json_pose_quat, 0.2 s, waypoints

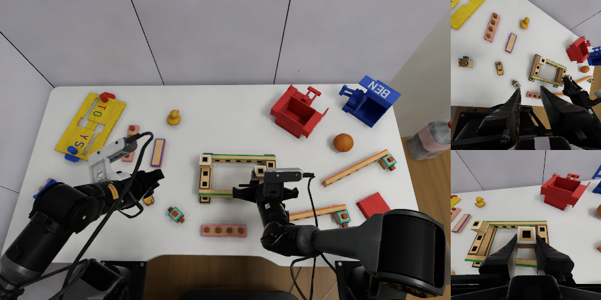R 260 -58 108, 81 11 -57, 3 -99 -15, 31. L 194 208 242, 40 -23 -89, 32 -87 37, 38. Camera 12 8 854, 40 3 -92, 0 -100 -4
{"right": {"position": [0.260, -0.058, 0.108], "rotation": [0.075, -0.886, 0.024, -0.458], "gripper": 0.031}, "left": {"position": [0.194, 0.208, 0.242], "rotation": [0.157, 0.951, 0.199, 0.178], "gripper": 0.038}}

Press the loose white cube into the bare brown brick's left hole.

{"right": {"position": [0.254, -0.081, 0.104], "rotation": [0.026, -0.873, 0.021, -0.487], "gripper": 0.000}, "left": {"rotation": [0.158, 0.951, 0.200, 0.178]}}
